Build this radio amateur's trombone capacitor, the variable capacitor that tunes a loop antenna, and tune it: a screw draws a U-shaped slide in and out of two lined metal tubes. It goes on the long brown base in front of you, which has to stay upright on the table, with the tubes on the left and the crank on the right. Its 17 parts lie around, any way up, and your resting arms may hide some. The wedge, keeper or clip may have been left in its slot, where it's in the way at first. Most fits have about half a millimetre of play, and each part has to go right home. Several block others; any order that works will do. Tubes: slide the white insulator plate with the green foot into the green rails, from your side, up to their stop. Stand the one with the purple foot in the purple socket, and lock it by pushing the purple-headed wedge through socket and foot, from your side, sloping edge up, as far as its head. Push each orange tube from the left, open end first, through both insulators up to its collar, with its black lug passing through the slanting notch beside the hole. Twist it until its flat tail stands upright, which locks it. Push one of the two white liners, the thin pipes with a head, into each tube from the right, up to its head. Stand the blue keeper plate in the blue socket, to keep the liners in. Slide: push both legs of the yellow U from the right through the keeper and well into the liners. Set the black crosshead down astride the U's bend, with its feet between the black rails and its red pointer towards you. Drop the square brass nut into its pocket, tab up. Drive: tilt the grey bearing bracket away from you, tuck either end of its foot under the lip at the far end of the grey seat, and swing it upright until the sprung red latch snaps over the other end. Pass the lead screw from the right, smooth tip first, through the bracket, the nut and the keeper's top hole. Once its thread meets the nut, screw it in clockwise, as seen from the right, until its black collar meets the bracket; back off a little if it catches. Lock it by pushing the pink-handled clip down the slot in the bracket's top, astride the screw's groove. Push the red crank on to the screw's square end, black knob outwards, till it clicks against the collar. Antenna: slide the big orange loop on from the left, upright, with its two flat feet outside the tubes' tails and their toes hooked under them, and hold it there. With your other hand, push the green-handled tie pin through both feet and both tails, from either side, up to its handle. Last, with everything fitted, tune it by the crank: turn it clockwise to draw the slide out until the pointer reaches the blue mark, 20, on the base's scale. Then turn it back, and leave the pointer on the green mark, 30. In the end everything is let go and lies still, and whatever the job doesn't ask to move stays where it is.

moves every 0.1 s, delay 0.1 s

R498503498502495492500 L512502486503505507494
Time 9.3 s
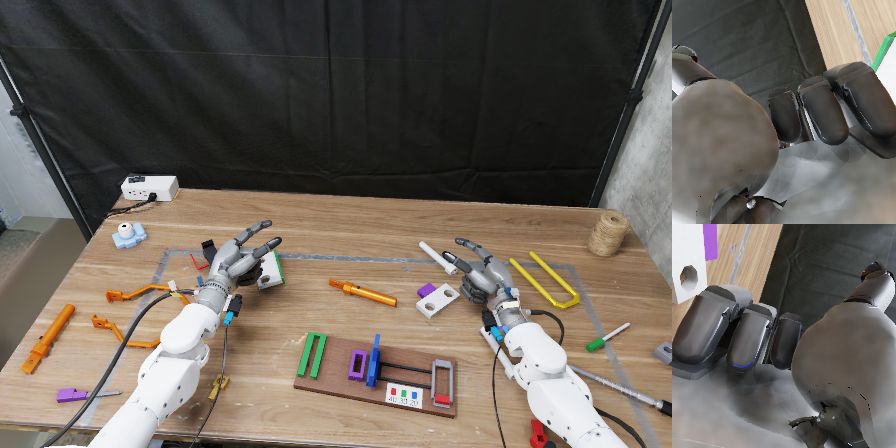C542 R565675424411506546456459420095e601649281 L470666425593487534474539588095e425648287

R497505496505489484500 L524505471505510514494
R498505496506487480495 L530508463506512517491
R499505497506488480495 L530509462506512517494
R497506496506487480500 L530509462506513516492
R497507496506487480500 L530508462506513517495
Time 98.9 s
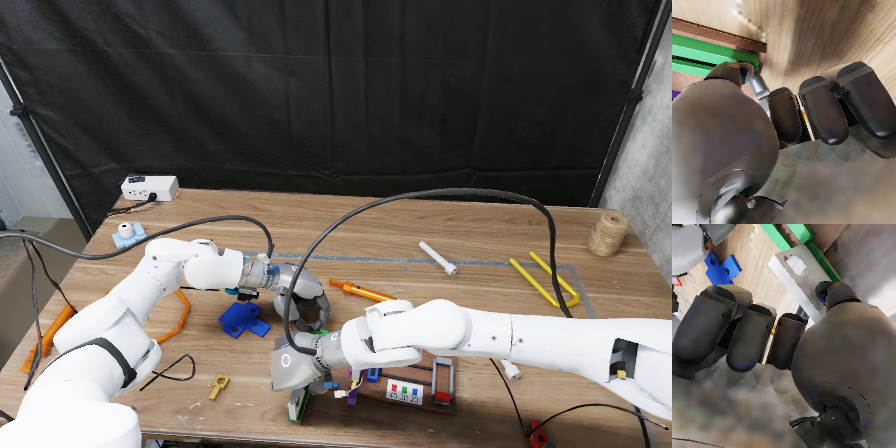C542 R486694357510587548597501478010e602620322 L492701392519594470573507568000e432621329

R501499504 L495509495
R501499506 L495509495
R501499507 L495508495
R502499507 L495509494
R502500507 L495509494
R502500505 L495509495
R502499506 L495509495
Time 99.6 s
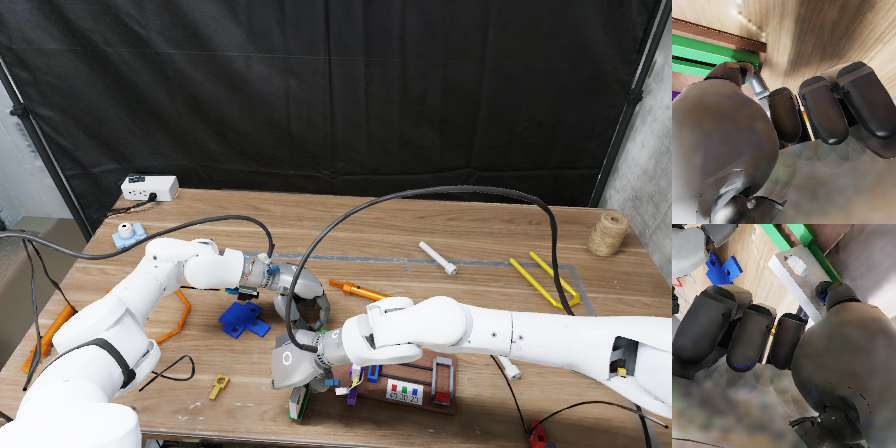C542 R486694357510587548597501478010e602620322 L492701392518594470573507568000e432621328

R502499507 L495509495
R503499509 L495509495
R503500508 L495509495
R502500508 L495509495
R502499508 L495509495
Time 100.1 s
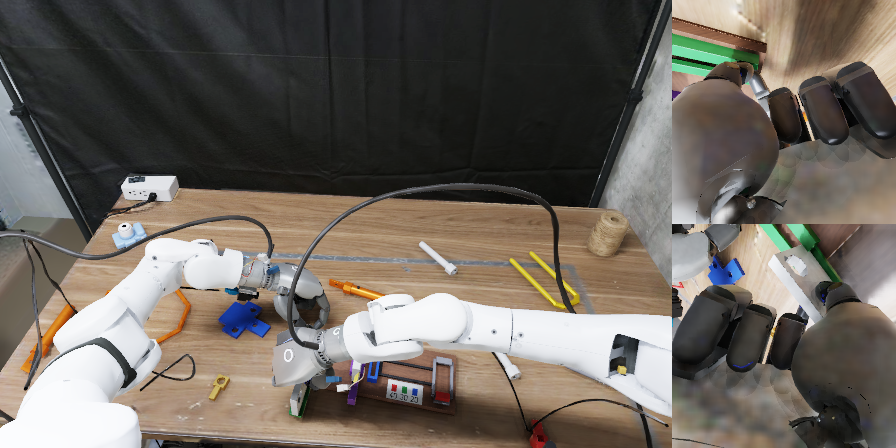C542 R487694359510587548598501478010e602619322 L492701392519594470573507568000e432621329

R502499509 L495509495
R502500508 L495508495
R502500507 L495509495
R502499506 L495509495
R502499507 L495509495
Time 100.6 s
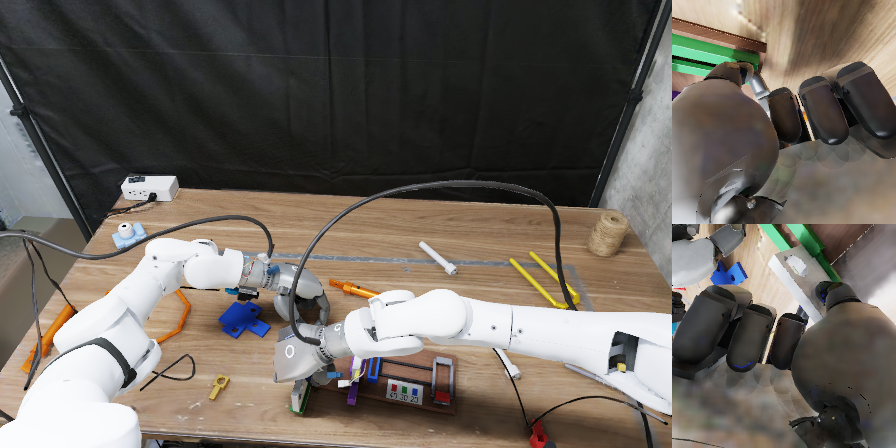C542 R487694361510587548598501478010e602619323 L492701392519594470573507568000e432621329

R502500508 L495509495
R500500500 L495509495
R500500500 L495509495
L495509495
L495509495
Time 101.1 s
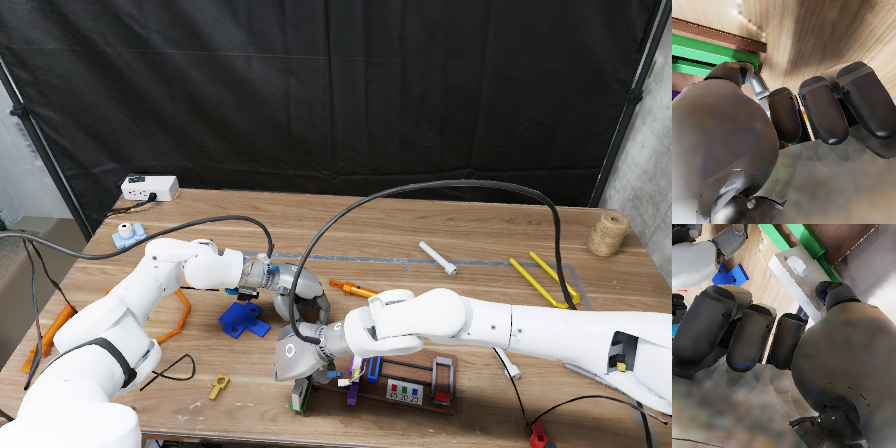C542 R487694361510587548597501478010e602619323 L492701392519594470573507568000e432621329

L495508495
L495509495
L495509495
L495509495
L495509495
L495509495
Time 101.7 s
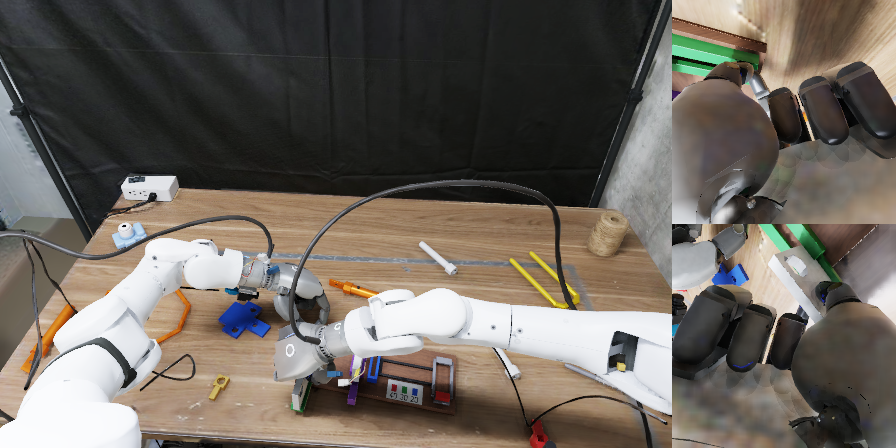C542 R487694361510587548597501478010e602619323 L492701392519594470573507568000e432621329

L495509495
L495509495
R501500503499499500493 L495509495
R501500506499498501493 L495509495
R501500508 L495509495
R500500500 L495509495
R500500500 L495509494
L495509494
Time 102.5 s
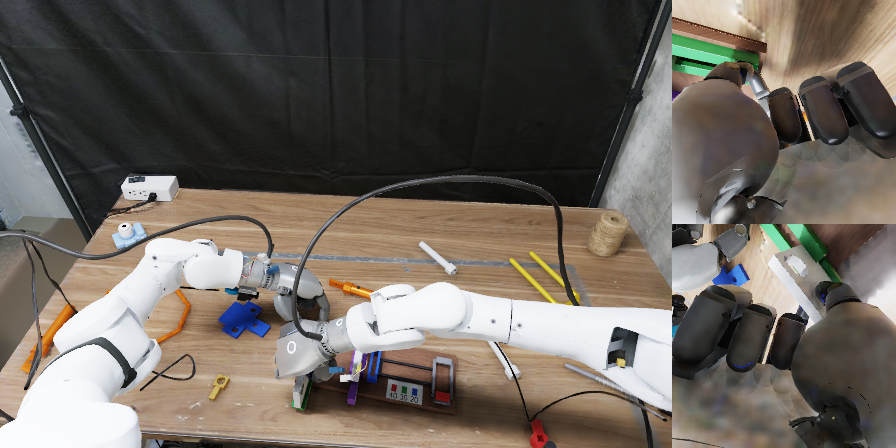C542 R488694362509587548598501479010e602618323 L492701392518594470573507568000e432621329

L495508494
L495508494
L495509494
L495509494
L495509494
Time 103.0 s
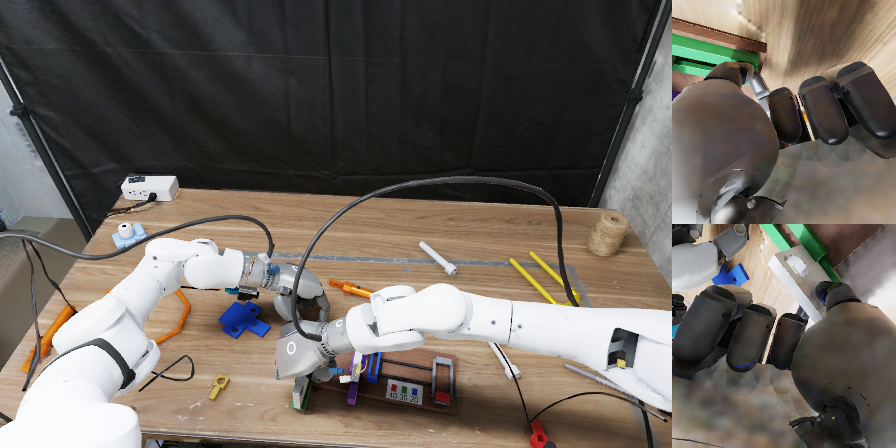C542 R488694362509587548598501479010e602618323 L492701392518594470573507568000e432621328

L495509494
R500500503499499500493 L495509494
R501500506 L495509494
R501501508500499500493 L495509494
R502501509 L495509494
R500500500500500500493 L495508494
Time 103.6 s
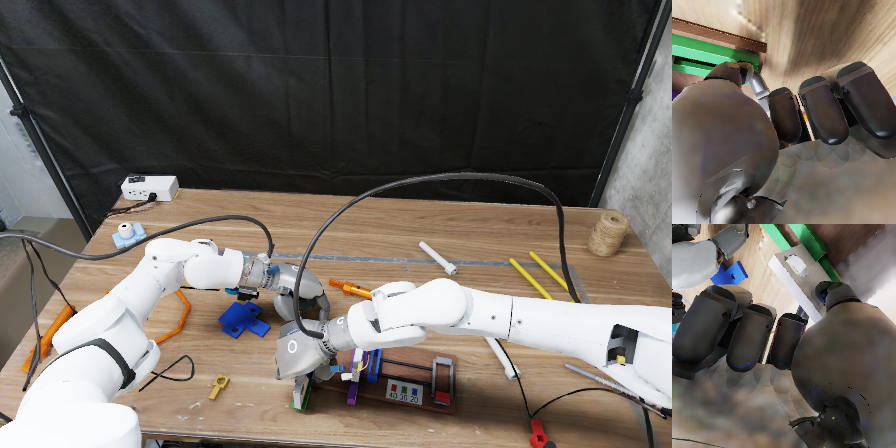C542 R488694363507588546598502481010e602617324 L492701392518594470573507568000e432621328

R500500500 L495509494
L495509494
L495509494
L495509495
L495509495
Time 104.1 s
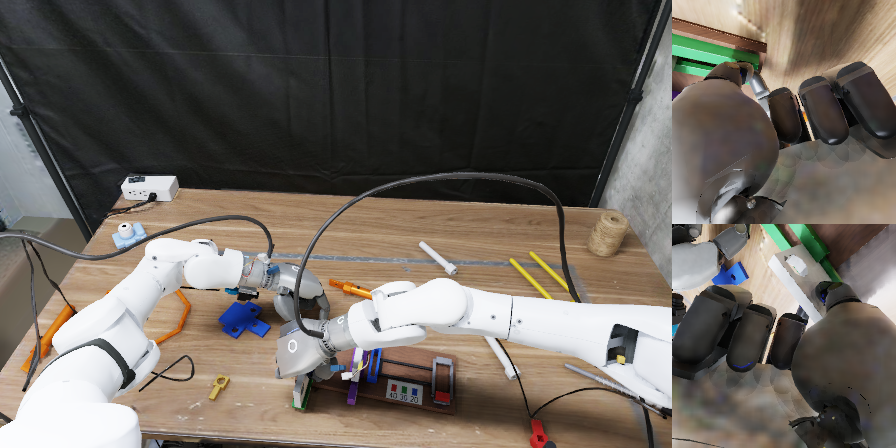C542 R488694363508588547598502481010e602617324 L492701392519594470573507568000e432621328

L495508494
L495509494
L495509494
L495509495
L495509495
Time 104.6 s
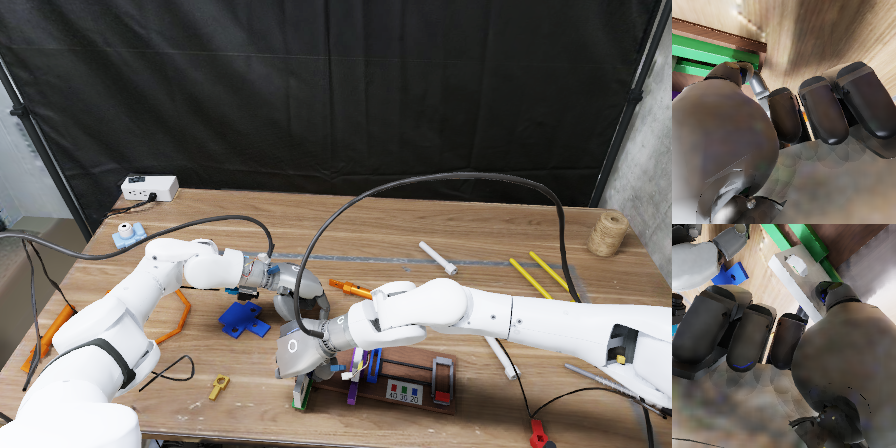C542 R488694363508588546598501481010e602617324 L492701392519594470573507568000e432621328

L495509494
L495509494
L495508494
L495508495
L495509494
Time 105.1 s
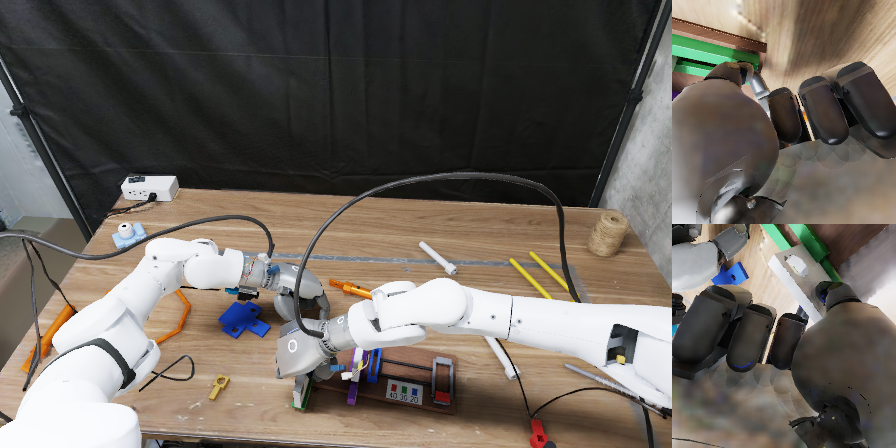C542 R488694363508588546598501481010e602617324 L492701392518594470573507568000e432621328

L495509495
L495509495
L495509494
L495509494
L495508495
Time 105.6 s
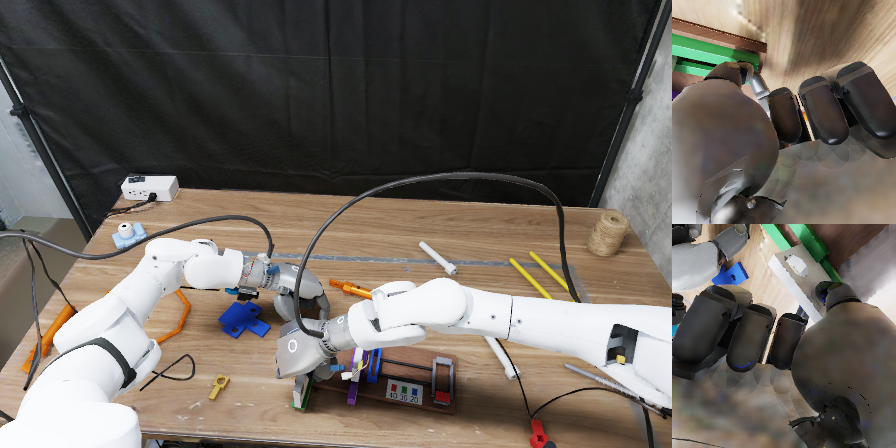C542 R488694363508588546598501481010e602617324 L492701392518594470573507568000e432621329

L495509495
L495509494
L495509494
L495508495
L495509495
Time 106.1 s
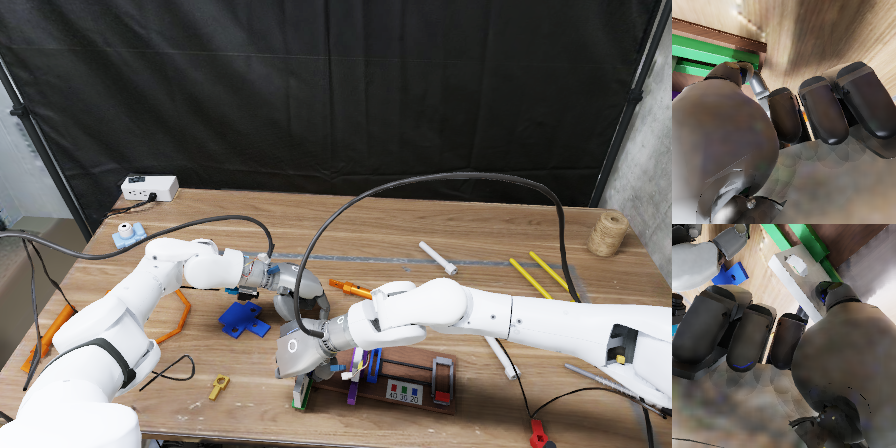C542 R488694363508588546598501481010e602617324 L492701392518594470573507568000e432621329

L495509494
L495509494
L495508495
L495509495
L495509494
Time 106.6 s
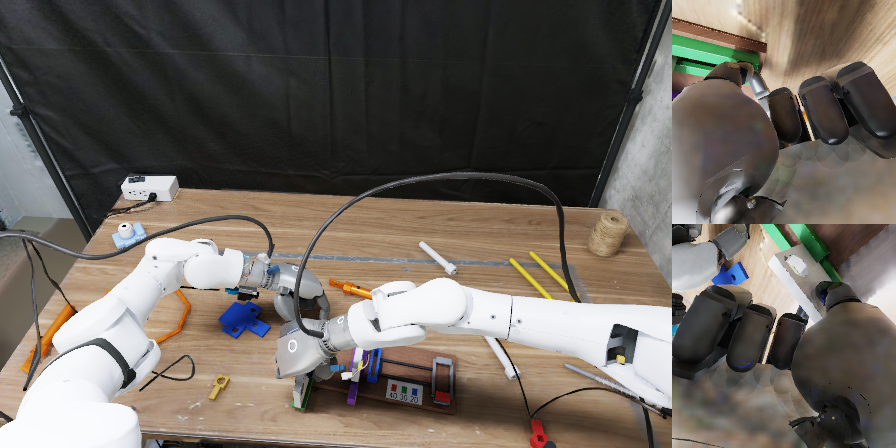C542 R488694363508588546598501481010e602617324 L492701392519594470573507568000e432621329

L495509494
L495508495
L495508495
L495509494
L495509494
R500500500501500500493 L495509495
R500501499502500501493 L495509495
